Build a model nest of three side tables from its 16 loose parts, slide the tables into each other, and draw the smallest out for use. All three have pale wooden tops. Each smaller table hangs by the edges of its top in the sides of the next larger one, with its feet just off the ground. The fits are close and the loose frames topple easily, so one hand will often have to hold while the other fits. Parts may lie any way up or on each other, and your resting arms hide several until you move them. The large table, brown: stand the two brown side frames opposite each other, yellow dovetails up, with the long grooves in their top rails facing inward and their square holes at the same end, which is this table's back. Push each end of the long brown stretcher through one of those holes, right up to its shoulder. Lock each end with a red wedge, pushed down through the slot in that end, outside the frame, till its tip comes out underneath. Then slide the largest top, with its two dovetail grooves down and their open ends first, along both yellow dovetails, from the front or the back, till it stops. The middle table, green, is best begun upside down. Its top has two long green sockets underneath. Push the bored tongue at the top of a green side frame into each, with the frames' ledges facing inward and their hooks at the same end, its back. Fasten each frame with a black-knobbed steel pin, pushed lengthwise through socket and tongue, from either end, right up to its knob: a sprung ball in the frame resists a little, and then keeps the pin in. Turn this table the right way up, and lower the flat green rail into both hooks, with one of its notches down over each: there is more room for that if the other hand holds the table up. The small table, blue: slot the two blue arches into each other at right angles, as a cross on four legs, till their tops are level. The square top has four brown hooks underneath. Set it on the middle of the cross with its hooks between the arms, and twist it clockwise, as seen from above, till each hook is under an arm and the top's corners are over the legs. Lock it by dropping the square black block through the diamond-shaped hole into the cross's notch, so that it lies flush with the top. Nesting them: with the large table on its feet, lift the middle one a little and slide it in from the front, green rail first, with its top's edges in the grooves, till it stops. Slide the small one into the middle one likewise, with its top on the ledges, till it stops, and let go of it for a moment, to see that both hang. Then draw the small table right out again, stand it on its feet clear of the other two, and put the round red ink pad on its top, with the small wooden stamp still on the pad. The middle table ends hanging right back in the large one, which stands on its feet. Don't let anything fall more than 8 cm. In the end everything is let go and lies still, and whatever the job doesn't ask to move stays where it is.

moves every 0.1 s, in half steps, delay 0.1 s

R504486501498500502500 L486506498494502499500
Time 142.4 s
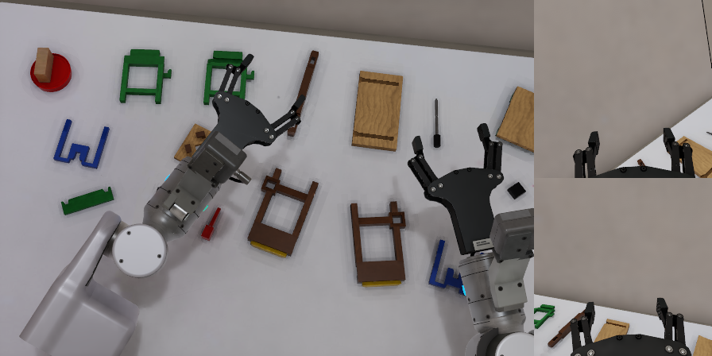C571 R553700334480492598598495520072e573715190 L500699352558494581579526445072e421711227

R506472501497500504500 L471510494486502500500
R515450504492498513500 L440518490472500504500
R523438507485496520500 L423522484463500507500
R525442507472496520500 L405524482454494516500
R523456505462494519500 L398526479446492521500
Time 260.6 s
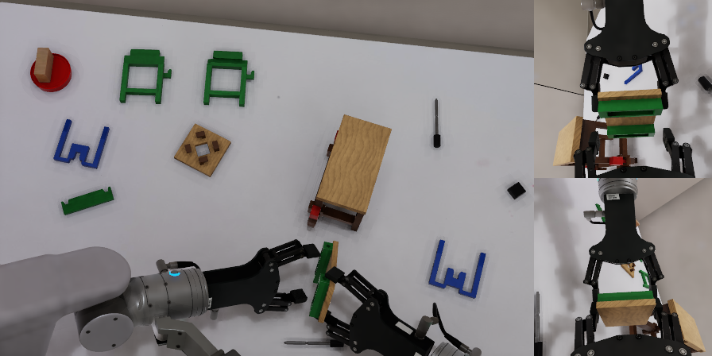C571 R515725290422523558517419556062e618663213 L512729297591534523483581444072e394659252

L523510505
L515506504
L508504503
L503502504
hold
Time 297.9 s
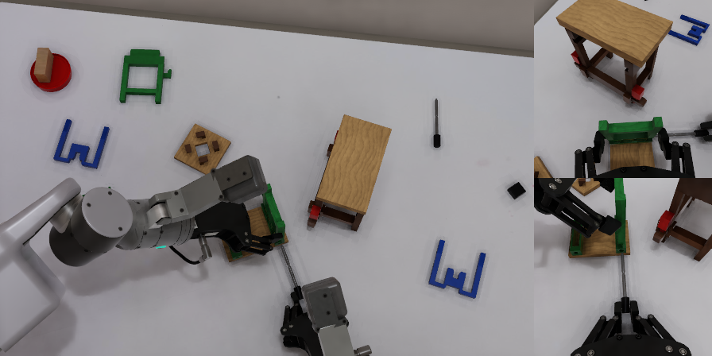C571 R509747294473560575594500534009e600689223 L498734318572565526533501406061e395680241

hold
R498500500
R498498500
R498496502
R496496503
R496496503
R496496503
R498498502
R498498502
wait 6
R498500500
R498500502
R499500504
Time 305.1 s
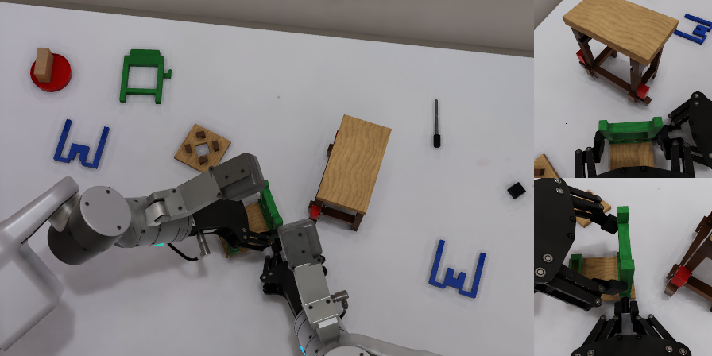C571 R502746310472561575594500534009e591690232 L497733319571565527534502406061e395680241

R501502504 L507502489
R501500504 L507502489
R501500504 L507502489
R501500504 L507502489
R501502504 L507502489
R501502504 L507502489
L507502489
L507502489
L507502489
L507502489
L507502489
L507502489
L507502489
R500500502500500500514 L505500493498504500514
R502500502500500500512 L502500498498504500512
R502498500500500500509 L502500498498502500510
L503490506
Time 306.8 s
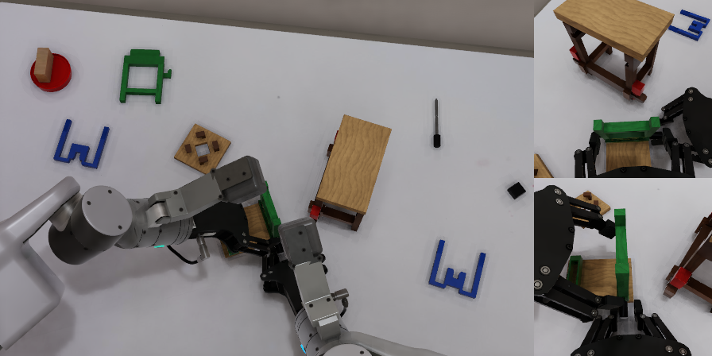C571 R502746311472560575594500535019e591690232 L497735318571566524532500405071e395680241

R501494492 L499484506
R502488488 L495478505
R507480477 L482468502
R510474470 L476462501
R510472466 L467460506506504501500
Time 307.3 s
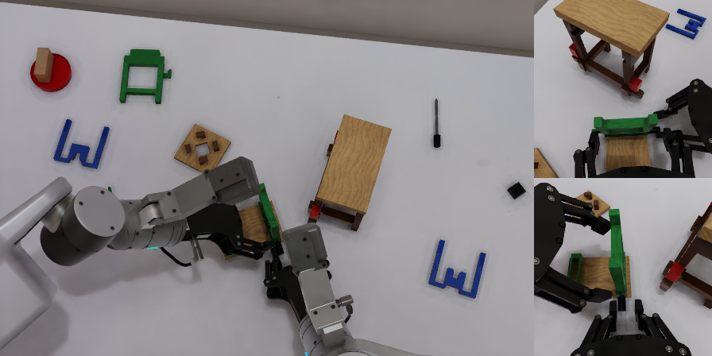C571 R504743308472561575594500535020e594689231 L495733316571566524532500405072e393678241

R507472465 L461460509509508505500
R504480471 L457466528518516516500
R504486481 L459476540525524523500
R503492490 L459486554528534531500
R499496496 L460494564533540538500
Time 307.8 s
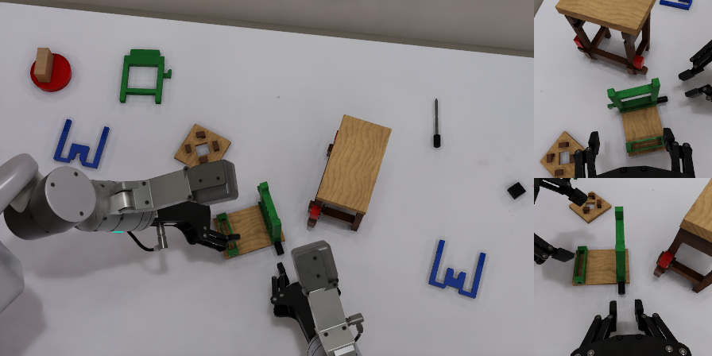C571 R506739302472560575594501535020e597688228 L484730319564574520515514402072e391672242

L463494571536542540500
L463496568534544540500
L461496570534542540500
L461496568534542540500
L464498565533544538500
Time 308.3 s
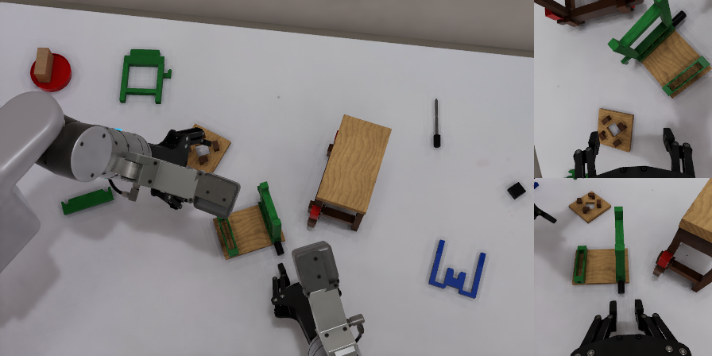C571 R506738302472560575594500535020e598688228 L473733333542588522470537412072e397668253

L464498565533544538500
L462498566534544540500
L464498565534544540500
L466500563532544540500
L466502561532544540500
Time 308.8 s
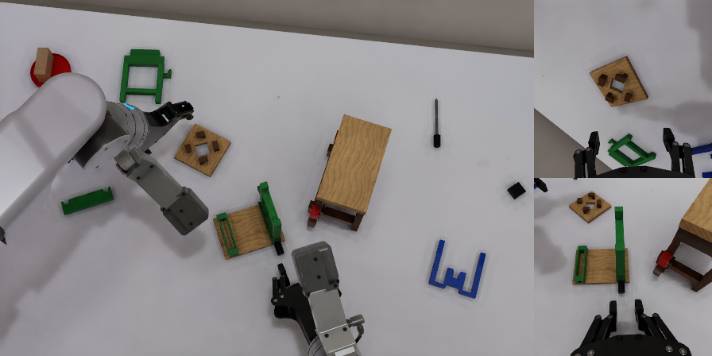C571 R506738302472561575594500535020e598688228 L460737350516591539420535451072e403664260

L466500561532544540500
L465502557532544540500
L470502550527540535500
L475502542522534529500
L484498532517522520500
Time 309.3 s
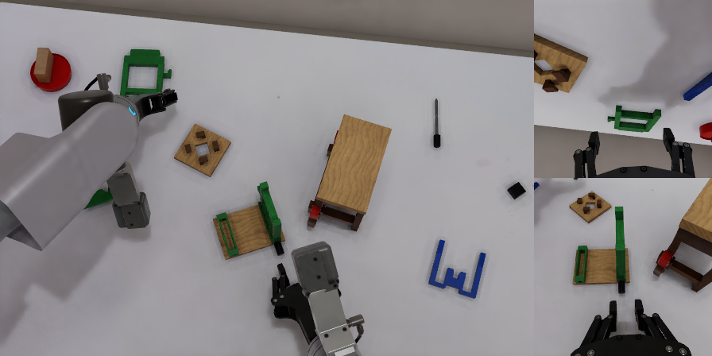C571 R506738302472561575594501535020e597688228 L450740364503580559401508493072e405663262

L491496521510514513500
Re497508494 L500492514505508505500
Re497508494 L503488508
L507488505
L507488505
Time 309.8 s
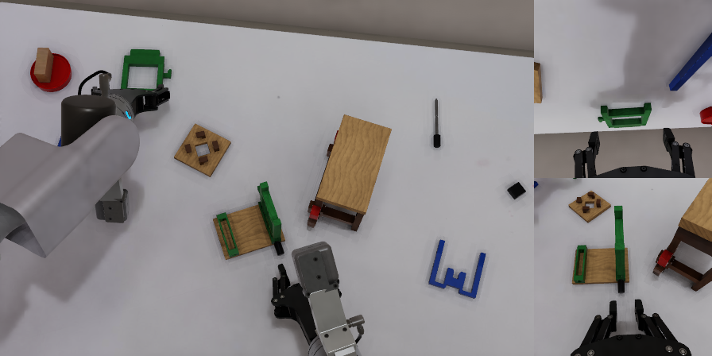C571 R506738301472561575594500534020e597689227 L447741368501577564400499502072e406662263

L507488505
L507488505
L507490505
L504492503
L502494502
L502494502
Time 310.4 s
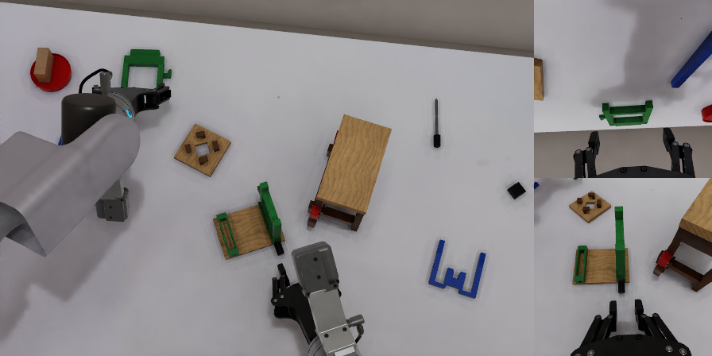C571 R506738302472561575594501535020e597689227 L447740368501577564400500503072e406662263

L502494502
L502494502
L502494502
L500496502
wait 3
L501506506
L501512510
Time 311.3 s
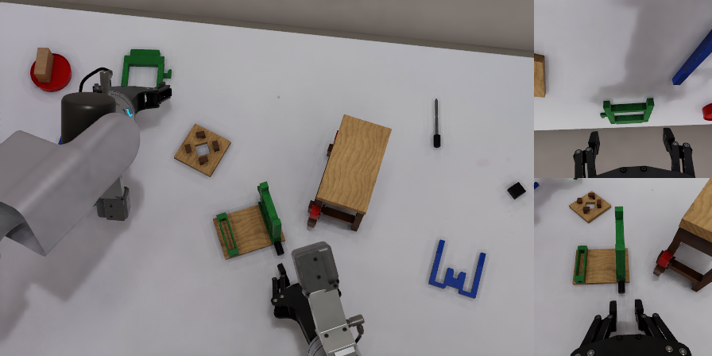C571 R506738302472561575594501535020e597689227 L448739368502577564400500503072e406662263

L502522514
L500530516
L498530514
L498526514
L500524512
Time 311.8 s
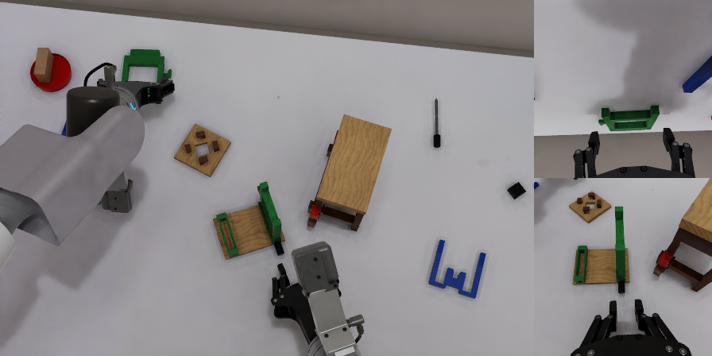C571 R506738302472561575594501535020e597689227 L448744373502576564400500503072e410664265

L499522510
L499516506
L498510502
L500506500
L500506500
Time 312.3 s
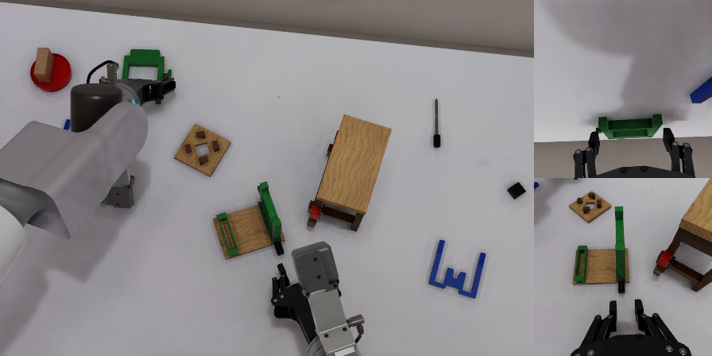C571 R506738302472561575594501535020e597689227 L448747375502576564400500502072e413665267

L500506498
L500504498
L500504498
L500504498
L500504498
L500504498
L502504498
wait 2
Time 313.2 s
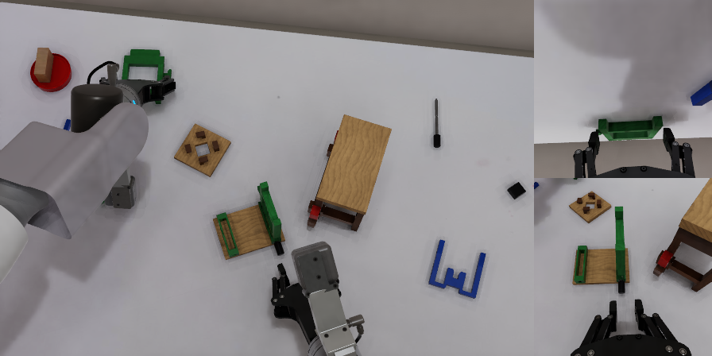C571 R506738302472561575594501535020e597689227 L448747375502577564400500503072e413665267

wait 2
R517498504500502498500 L500500500500500500460
R533496508 L500500500500500500460
R568494523500508498500 L500500500500500500460
R593492534497512496500 L500500500500500500460
R615490549497514496500 L500494500500500500460
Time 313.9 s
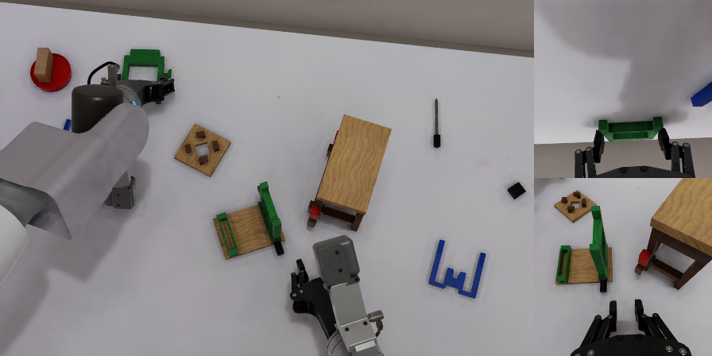C571 R515738304475562575595500532020e602685225 L448747375502577564400500503061e413665267

R629490560499516496500 L500488500
R637494575499520494500 L503476494497496494490
R632498579497522496500 L505466489495490491490
R617502593500526498500e498502502 L513462478489480481490
R608510601500530498500e482518518 L524462465482472472490
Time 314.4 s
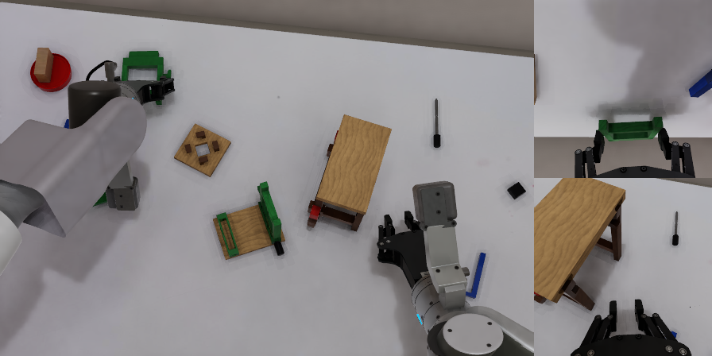C571 R545737321488564576599498517020e609677220 L449744372502579561400505496061e411664266

R577518593498528502500 L530466452477466463490
R558520587500526502500 L533472445472460457490
R531514568502520502500 L533476441472458457490
R516510548500514502500 L535476441472456457490
R507504523500508502500 L532478439470456458490
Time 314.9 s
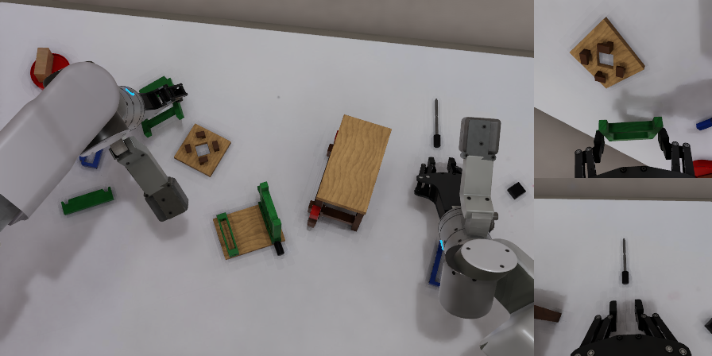C571 R560742341503565576600500496020e603681228 L458737357514590542416534457061e406664262

R507498509 L533478441470458458490
R504498503 L532478439472458457490
R504500501 L532480437472456457490
L532480437470456458490
R504498501 L532480437470458456490
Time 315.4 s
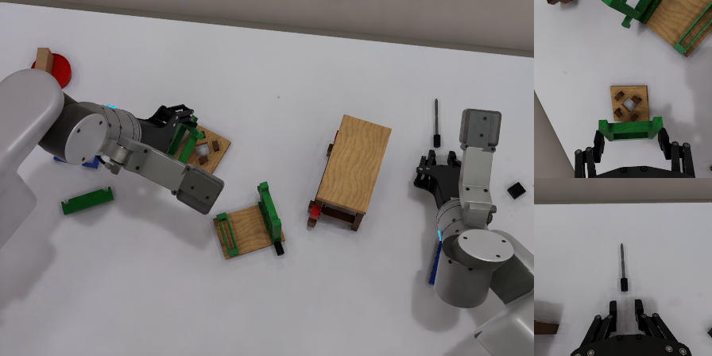C571 R560742343504564576600500494020e601682230 L467732340537589527459542419061e399667255

R504498501 L532480437470458456490
L530482436470456458490
L532482435470458460490
L532484435470458460490
L527492444473462463490
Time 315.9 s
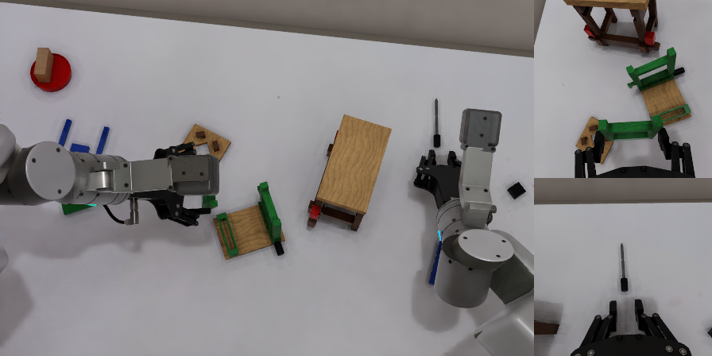C571 R560742343504564576600500494020e601682230 L477726324562575523511522403061e390669242

L521502449478470469490
L513510464485478480490
L509516475490486487490
L505514489495494495490e500514488
L500514498e503514496
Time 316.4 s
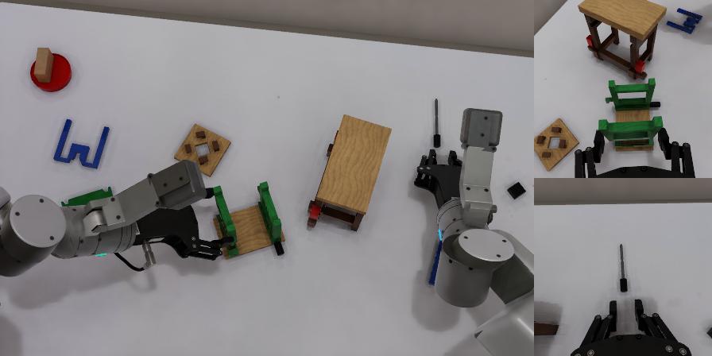C571 R560742343505564576600500494020e601682230 L482727314572564527534502406061e385669232

L500504502
L499500504
L499498504
L499498504
L498498502
L498498502
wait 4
R501506506 L498500498500502500490
R502514514 L495500493500506500490
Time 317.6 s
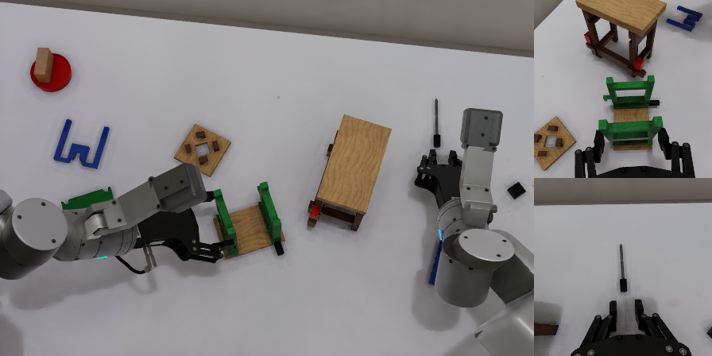C571 R561742343505564576600500493020e600682230 L482728314572564527534501406061e386671232

R497520523 L495502495
R498526529 L498504500
R499524526 L500504500
R499520520 L502504498
R498514512 L502504498
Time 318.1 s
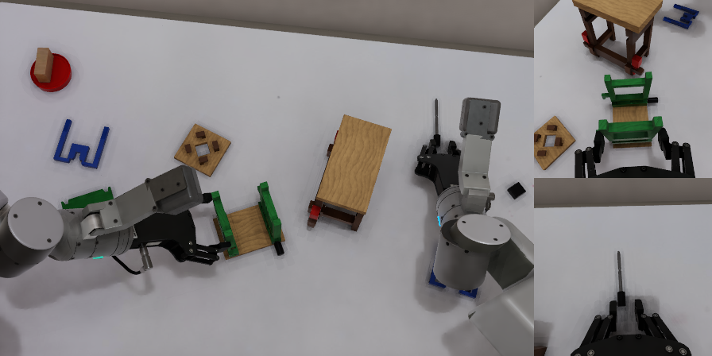C571 R562747349505564576600500493020e597683233 L481729314572564526532502405061e386670232

R495508507 L502506498
R496506501 L502508498
R494506499 L502508498
R494504499 L502506500
R494504497 L500506500
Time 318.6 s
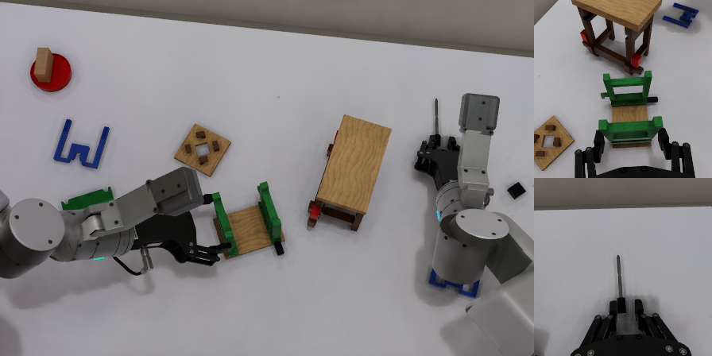C571 R562748351505564577600500493020e596684234 L481730313572564526532502405061e386671232

R494506497 L500508498
R494506497 L502508498
R494504497 L502512498
R494504497 L502514500
R494504497 L500516498
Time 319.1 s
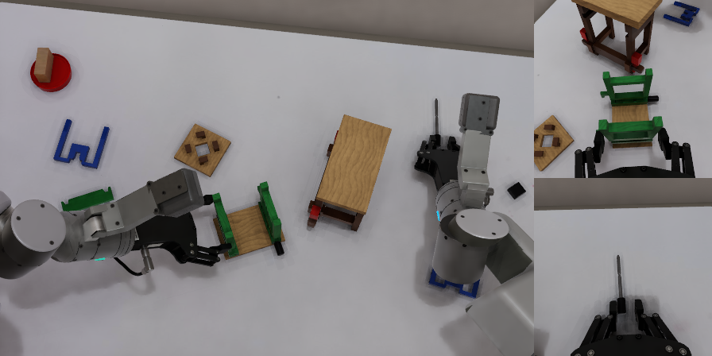C571 R562748351505564577600500493020e596684234 L481731314572564526532502405061e386671232

R494506497 L500516498
R494506497 L500514498
R496504497 L502510498
R496504497 L502506498
R496504497
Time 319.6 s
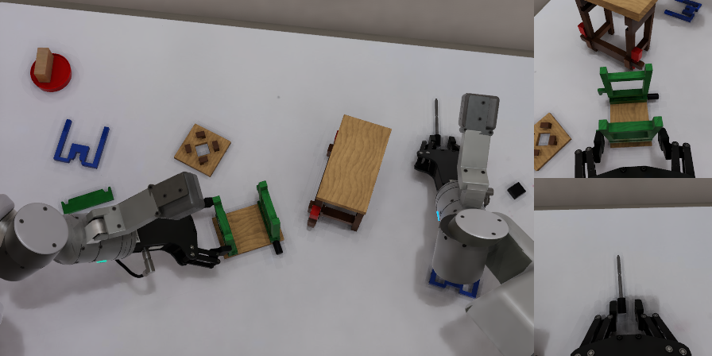C571 R562748351505564577600500493020e596684234 L481734313572564526532502405061e386672232

R496504499
R496504499
R496504499
R496504499
R496504499
R498504498
R498504498
R498504498
R498504498
R498504498
R498504498
R498504498
R498504498
R498504498498500500479
R500506500498500500479
R504504501500500500490
R504504499500500500491
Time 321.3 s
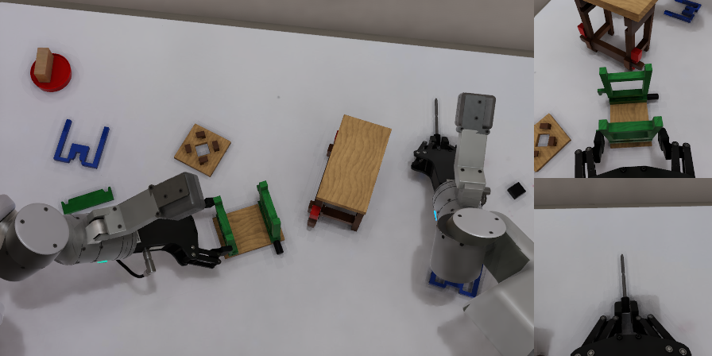C571 R561748351504564577600501494009e595684235 L481734313572564526532502405061e386672232

R504496499500500500491
R504490499500500498491
R502478484500500500491
R500468470501500504491
R492462443501496508491
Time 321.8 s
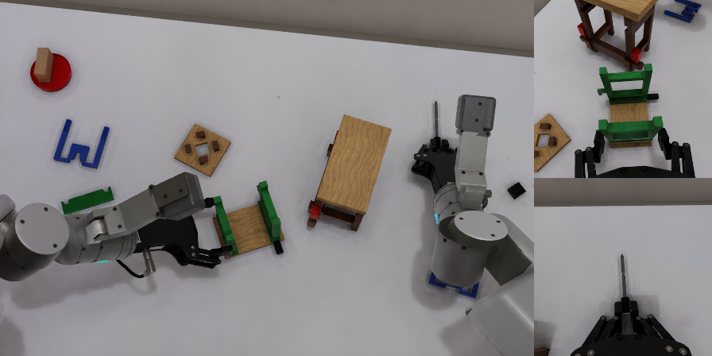C571 R561746349504565576600501494009e598683232 L481734313572564526532502405061e386672232

R485462419501492510491
R472470393502490514491
R460476378502490518491
R443484372501486520491
R433486376499486520491e532492419
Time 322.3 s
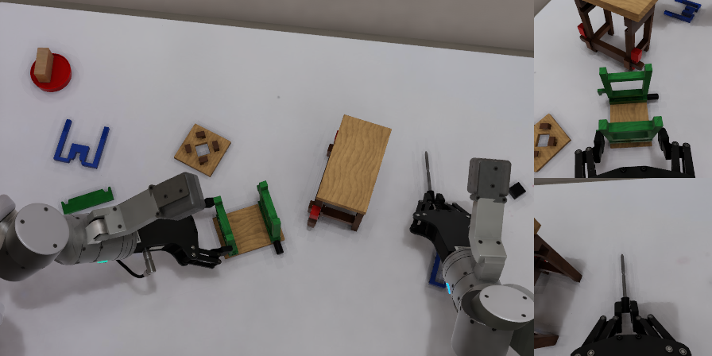C571 R554740323490564576599513502009e610679216 L481734313572564526532502405061e386672232

R420490384499484520491e519500433
R411492391501484522491
R399498405499486522491
R387504412497484523491
R378506431499484522491
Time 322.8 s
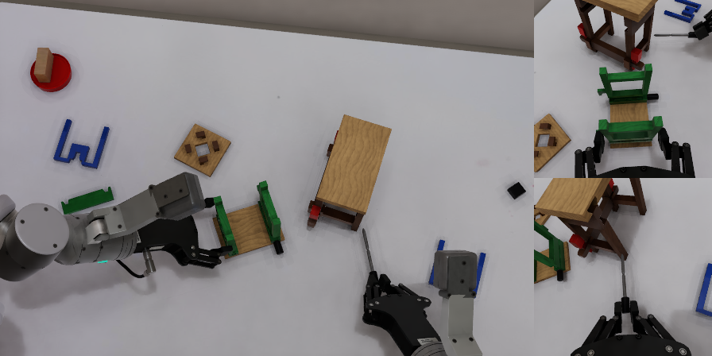C571 R531740295467562572594531516009e613680203 L481734313573564526532502405061e386672232

R374512444499486522491
R374516466501486520491
R383520483500488518491
R411518502500492514491e448556515
R435518513499496508491e455544510
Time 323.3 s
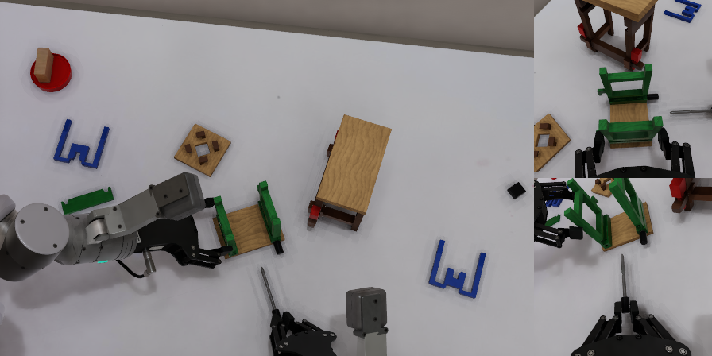C571 R499744285448554566584548527009e604693207 L482734313573564526532502405061e386672232

R470512518
R488504518
R502502514
R505500509
R507500507
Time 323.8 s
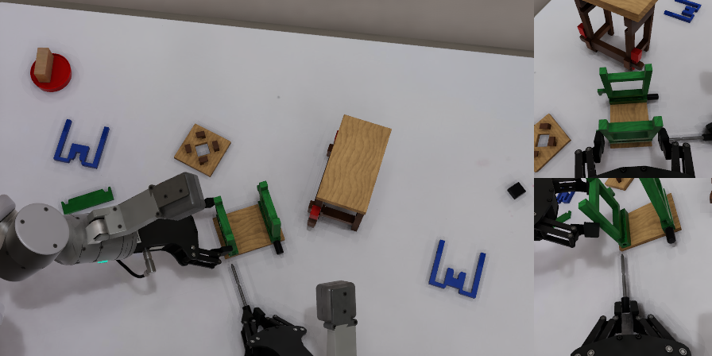C571 R492746287445553565582550528009e597699209 L482734313573564526532502405061e386672232

R507500507
R507500507
R507500505
R504500503
hold
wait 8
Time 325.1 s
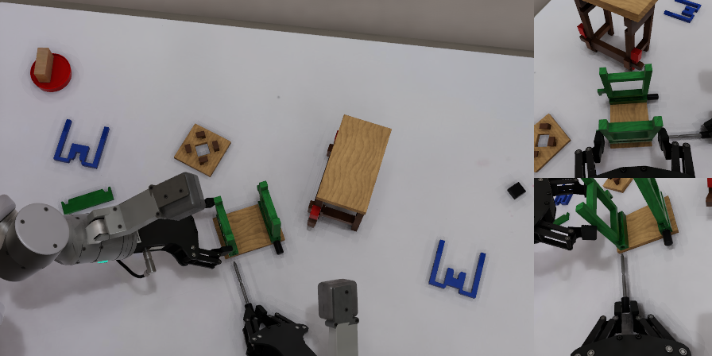C571 R492746288446553565582550528009e597699209 L482734313573564526532502405061e386672232

hold
R500498502
R501496506
R499496508
R499494508
R497494506
R495494505
R494494503
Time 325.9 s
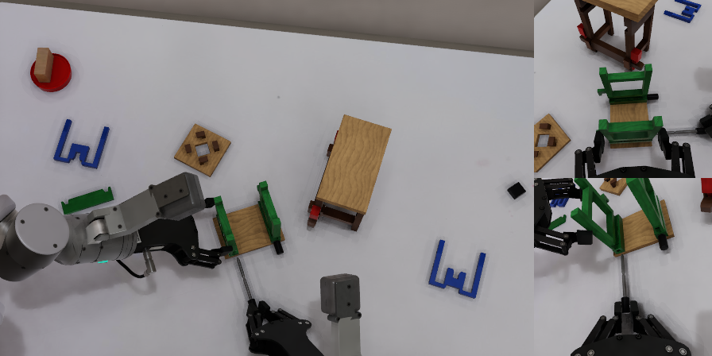C571 R493746289446554565583549527009e598698210 L482734313573564526532502405061e386672232

R494494501
R494494501
R494494501
R494496499
R496498499
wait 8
R498498500
hold
R498498500
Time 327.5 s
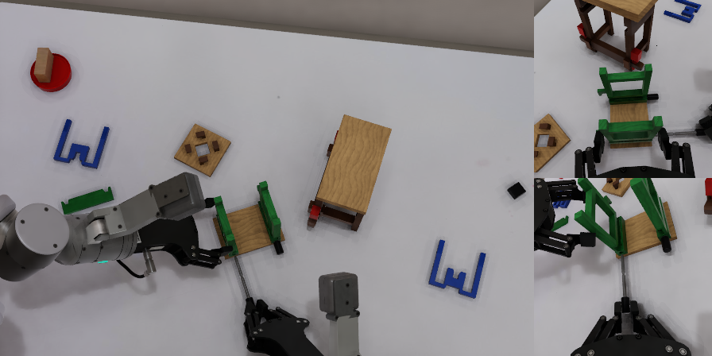C571 R493746289446553565582550528009e597699210 L482734313573564525532502405061e386672232

R498498500
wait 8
R500500502
hold
R499500506
R499500506
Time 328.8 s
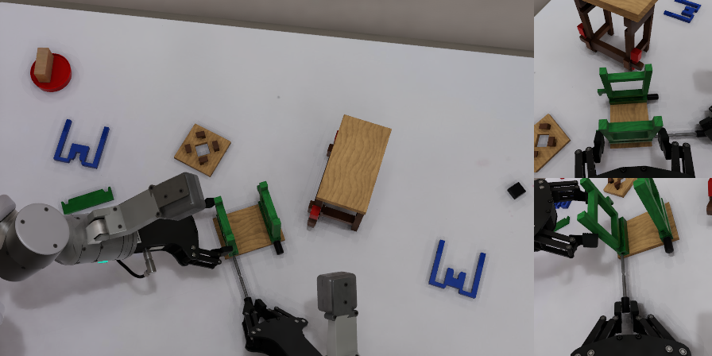C571 R492745289446553565582550528009e597699210 L482734313573564525532502405061e386672232

R501500508
R499500508
R499500508
R499500508
R499500508
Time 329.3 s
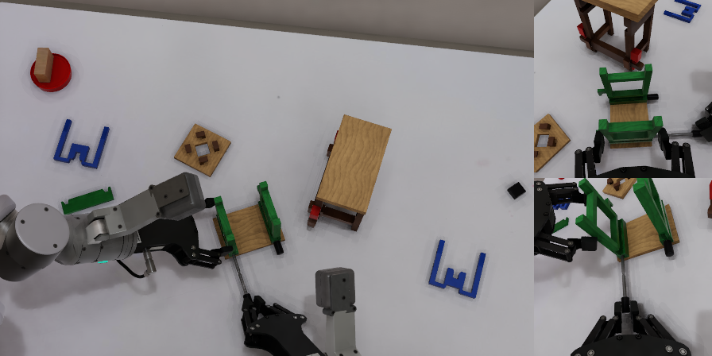C571 R492745291446553565582549528009e596699211 L482734313573564525532502405061e386672232

R499500506
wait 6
R500500502
R499500504
R499498506
R497498508
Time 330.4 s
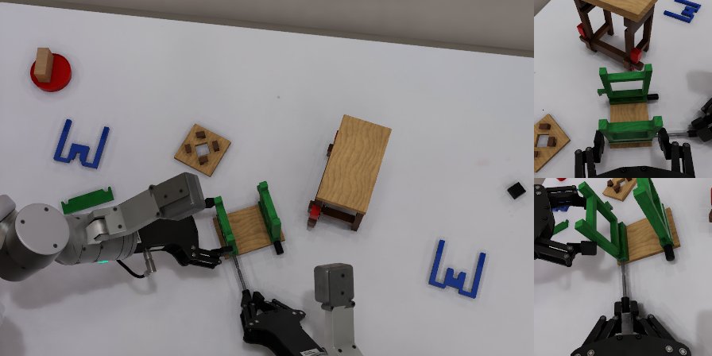C571 R491745292446553565582550528009e596699212 L482734313573564525532501405061e386672232

R498500512
R496500515
R496498515
R494498517
R492498519
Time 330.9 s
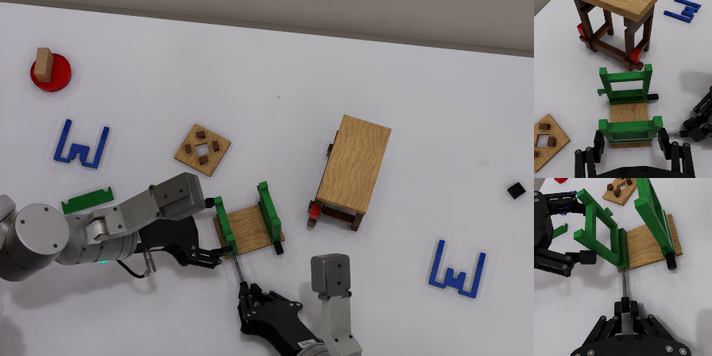C571 R490745295446553565582550528009e594700214 L482734313573564525532501405061e386672232

R493498521
R493498521
R493498523
R493498523
R493498523
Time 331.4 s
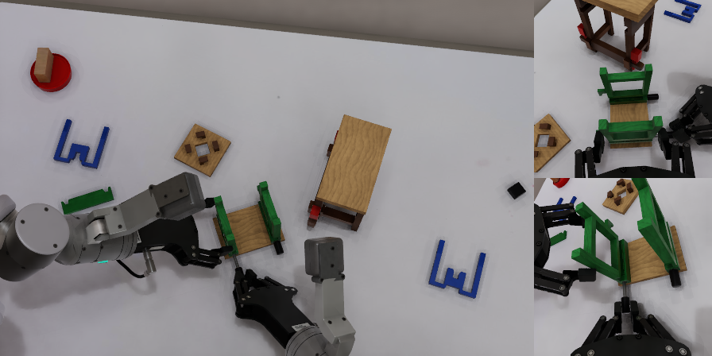C571 R489746300446554565582550528009e591701217 L482734313573564526532502405061e386672232

R493498521
R494498519
R496498517
R496498513
R497498510
